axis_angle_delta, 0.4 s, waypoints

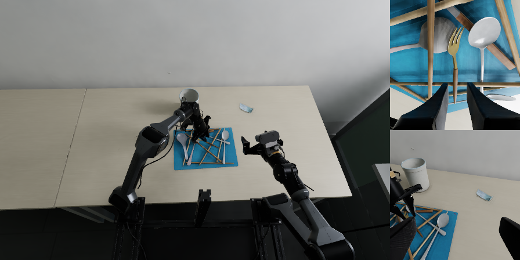R 252 -233 245, 87 23 -44, 26 -97 1, 100. L 348 -38 57, -19 -36 -91, 88 -48 1, 23. Camera -188 39 1046, 51 -2 -86, 0 -100 2

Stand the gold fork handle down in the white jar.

right position: 0.0 0.0 0.0; rotation: 0.88 0.22 -0.43 0.1
left position: -0.2 0.3 -3.8; rotation: 0.04 0.28 0.96 3.2; gripper: 2.2
